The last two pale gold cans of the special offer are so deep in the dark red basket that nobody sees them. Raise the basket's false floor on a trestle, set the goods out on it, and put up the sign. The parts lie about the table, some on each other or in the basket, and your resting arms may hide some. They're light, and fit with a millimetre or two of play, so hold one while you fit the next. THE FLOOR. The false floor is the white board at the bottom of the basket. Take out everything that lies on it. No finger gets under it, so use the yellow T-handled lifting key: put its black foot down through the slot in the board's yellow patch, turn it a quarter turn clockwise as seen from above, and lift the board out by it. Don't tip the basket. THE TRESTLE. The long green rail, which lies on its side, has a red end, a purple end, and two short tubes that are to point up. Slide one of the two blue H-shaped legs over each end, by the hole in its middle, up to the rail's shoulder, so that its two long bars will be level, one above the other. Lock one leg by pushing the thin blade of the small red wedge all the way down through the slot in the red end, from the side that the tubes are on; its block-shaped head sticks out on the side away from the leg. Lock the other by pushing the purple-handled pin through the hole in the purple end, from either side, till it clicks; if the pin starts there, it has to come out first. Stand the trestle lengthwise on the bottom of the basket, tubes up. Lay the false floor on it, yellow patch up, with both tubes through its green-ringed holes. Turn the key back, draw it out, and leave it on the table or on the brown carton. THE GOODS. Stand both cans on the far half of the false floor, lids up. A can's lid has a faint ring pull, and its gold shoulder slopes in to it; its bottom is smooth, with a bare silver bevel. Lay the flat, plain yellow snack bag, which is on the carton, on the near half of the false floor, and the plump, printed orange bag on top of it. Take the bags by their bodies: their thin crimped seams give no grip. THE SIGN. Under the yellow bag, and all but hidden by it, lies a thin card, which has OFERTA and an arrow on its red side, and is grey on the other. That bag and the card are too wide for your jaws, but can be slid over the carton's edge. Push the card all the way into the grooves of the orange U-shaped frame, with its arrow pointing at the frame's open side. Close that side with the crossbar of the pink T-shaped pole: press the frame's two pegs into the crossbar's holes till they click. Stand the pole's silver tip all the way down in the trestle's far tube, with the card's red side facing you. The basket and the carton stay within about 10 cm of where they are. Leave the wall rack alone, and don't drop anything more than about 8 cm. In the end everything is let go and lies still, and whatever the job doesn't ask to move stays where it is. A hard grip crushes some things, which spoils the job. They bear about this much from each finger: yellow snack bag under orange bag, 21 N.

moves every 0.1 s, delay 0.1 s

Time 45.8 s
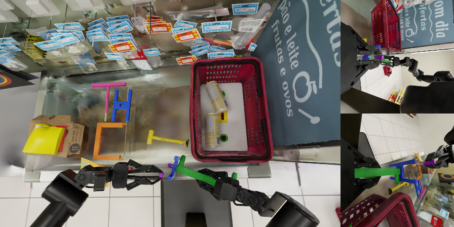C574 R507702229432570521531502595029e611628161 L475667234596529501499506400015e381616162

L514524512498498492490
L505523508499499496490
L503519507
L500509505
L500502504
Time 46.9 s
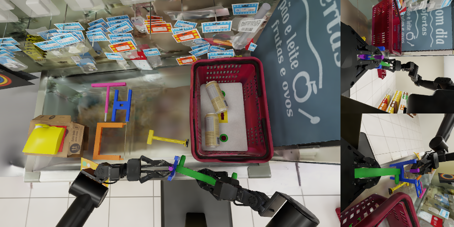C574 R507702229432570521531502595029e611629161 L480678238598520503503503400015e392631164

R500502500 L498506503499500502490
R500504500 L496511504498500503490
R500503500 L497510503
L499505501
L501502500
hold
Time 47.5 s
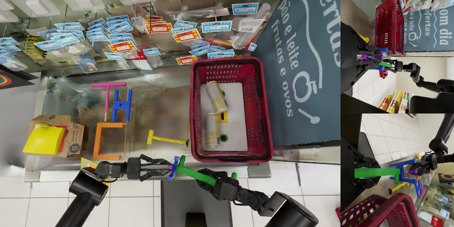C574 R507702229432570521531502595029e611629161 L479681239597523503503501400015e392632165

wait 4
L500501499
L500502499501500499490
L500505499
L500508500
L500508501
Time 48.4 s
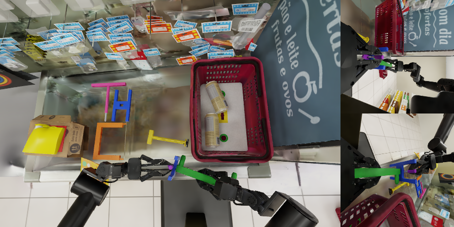C574 R507702229432570521531502595029e611629161 L479683239598522503503502400015e394633165

L500508501
L500510501
L499511501
R499498500 L499510501
R499498499 L499509501
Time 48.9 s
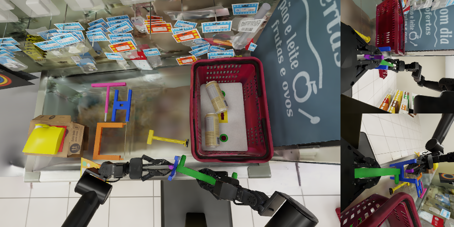C574 R508703229432571521531502595029e611629161 L479687238598521503503502400015e396635166

L499508501
L499508501
L499506501
L499503501
L499502501
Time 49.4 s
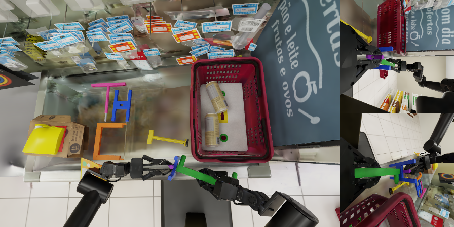C574 R507702229432570521531502595029e611629161 L479689239598521503503502400015e398637166

L499502501
L499502501
L499502501
L499502501
L499502501
L499502501
L499502501
L499502501
L499502501
L499502501
L499502501500500500514
L499502501500500500513
L499501501500500501510
R502501503
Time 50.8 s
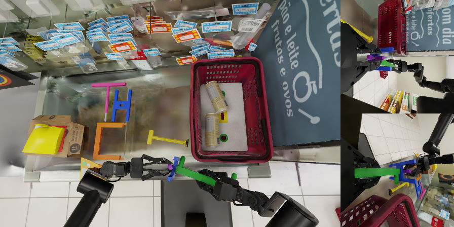C574 R507702228431570520531503595029e611629161 L479690239598522503503502400025e398637167

R502501504
R502501503
R502502503
R501502502
R501501501
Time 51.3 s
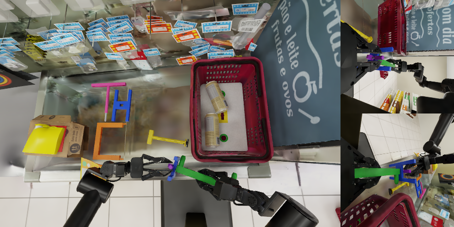C574 R507702229432570521531502595029e611629161 L479690239598522503502502400027e398637167

hold
hold
R500497500
R500493500
R508485499
R516479499
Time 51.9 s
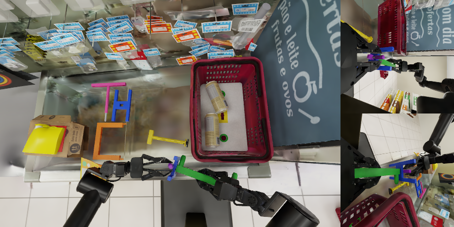C574 R508701229432570521531502595029e612627161 L479689239598522503502502400027e397637167

R521470491497500507490
R523464480494501514490
R524460470489503517490
R521457462485503519490
R512457467483504522490 L486497500
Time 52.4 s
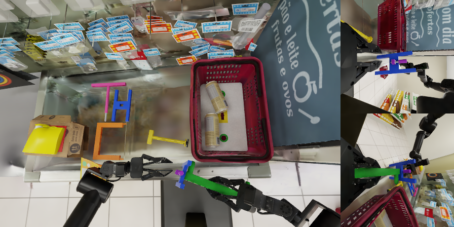C574 R517682221418556515531521593029e622610154 L479689239598522503502502400027e397636167

R505460473481505524490 L472494500
R497468488484507523490 L468493498497499498500
R490474499487507522490 L472494496494498495500
R476477514490508525490 L480492484489497493500
R465478527493510528490 L487489475486496491500
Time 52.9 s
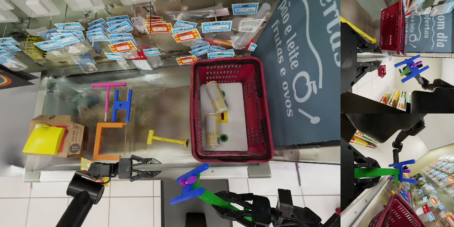C574 R515664213403521513523558578029e619606145 L467686237599517504504496400027e394633165

R457479537501508527490 L501481459481495486500
R454480543508507525490 L513473449476494482500
R460477537513505523490 L530476453476495478500
R466475528516503520490 L542481464479495475500e529513464
R479480515512501514490 L552485481486495480500e537523473
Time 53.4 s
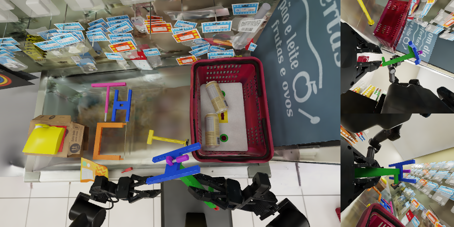C574 R496654229405477523505559580029e598633146 L473675220599488512507460408027e393628152

R489483506508500511490 L553487496491496486500
R496489500505500508490 L539489503496498492500
R498493499502500507490 L526490504500500497500
R499496499500500504490 L512494503
R499497500 L505496502
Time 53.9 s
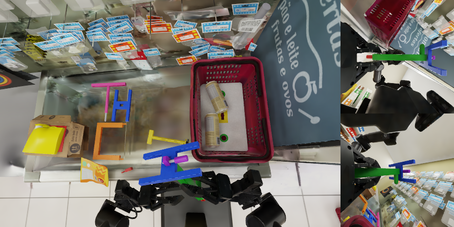C574 R491649231411460521497551586029e587641148 L492670218595474518503450414027e404635146

R500498500 L502498501
R500498499 L502499500
R500498499 L501499500
R500498500
R500498500
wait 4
L506498501499499500522
L513497501499499500522
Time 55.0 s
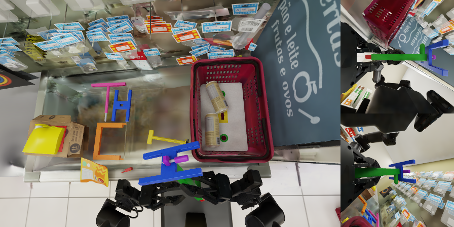C574 R491648231411459521497551586029e586641148 L493670218595473518503450414029e405635146

L516496500499500500517
L515496500499500500506
L516495502
L519495503
L515495503
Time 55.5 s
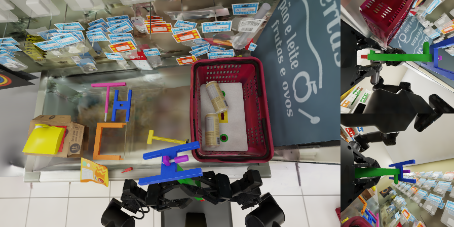C574 R491648231411459521497551586029e586641148 L500668219595474519503449414048e406636145

L511496502
L509497502
L509497501
L505498501
hold
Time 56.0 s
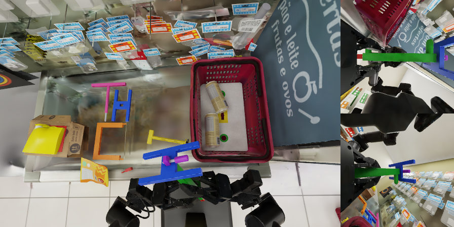C574 R491648231411459521497551586029e586641148 L505666220594473519503449414048e408638146

hold
hold
L500501500500500500460
L500500500500500500460
L500500500500500500461
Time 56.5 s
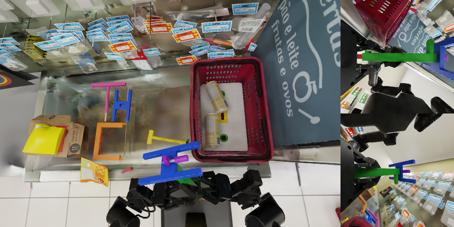C574 R491648231411459521497551586029e586641148 L506666220594473519503449414034e409638146

L500500499500500500472
L500500499500500500472
L500500499500500500472
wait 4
R500500500500500500520
R500500500500500500520
R500500500500500500517
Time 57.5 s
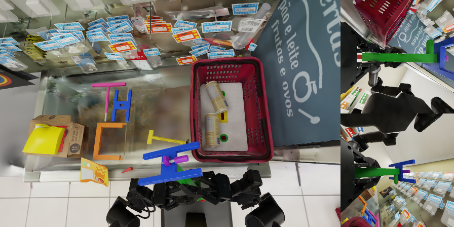C574 R491648231411459521496551586035e586641148 L506666220594474520503449414029e409638146

R500501500500500500507
hold
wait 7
L486497505501499501490
L472494508502499502490
R512506496 L455489515503498505490
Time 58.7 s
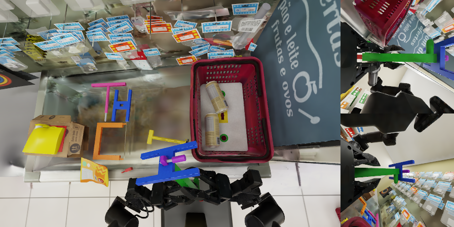C574 R491648231411459521496551586046e587641148 L502665221594473520504449414029e406636146

R525512493 L446484520503497507490
R537519491496500499500 L446477526507497510490
R543520489493499500500 L451473528510498512490e468470506
R534512490486497501500 L463466533518500513490e476479512
R523502493480496501500 L472463537524501514490
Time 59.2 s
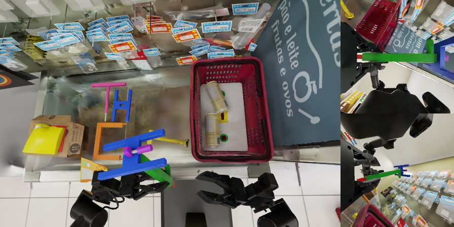C574 R506653227412458522494557582046e593636146 L478654233597485521514462409029e391624150

R515491495476494503500 L486465535529503514490
R511488496472492504500 L495469533532505513490
R506485500471492504500 L502474529532506512490
R503484504471492504500 L504477529533506511490
R498484509471492504500 L507483525533506510490e514523531
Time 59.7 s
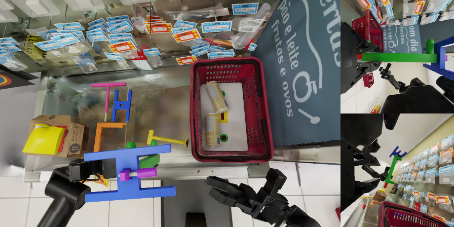C574 R512648228412466532482588543046e607625146 L473640248600502509509516402029e386624162

R495485513471491504500 L508486524532506509490e518524532
R489484518473491505500 L509489524532506508490
R484484523475492505500 L508491524532506509490
R473483527476493505500 L508495523532506509490
R464483530477493505500 L507498522532506509490
